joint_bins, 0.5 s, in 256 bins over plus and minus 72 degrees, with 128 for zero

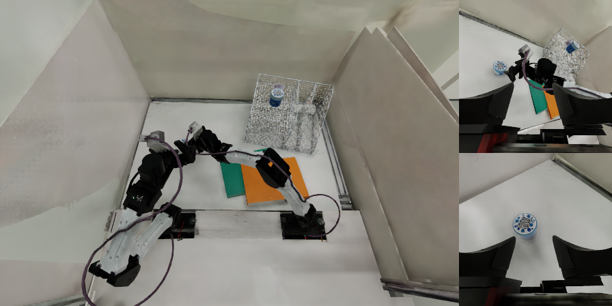R joints 55 136 104 13 2 1, 384 238 98, 57 75 -35, 80 -60 0, 87. L joints -23 31 52 -34 -9 -32, 218 225 311, 95 -23 -22, -10 -86 50, 88. Camera -164 51 966, 49 -1 -87, 0 -100 1

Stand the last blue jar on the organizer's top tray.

128 128 128 129 128 128 255 128 128 128 128 128 128 255
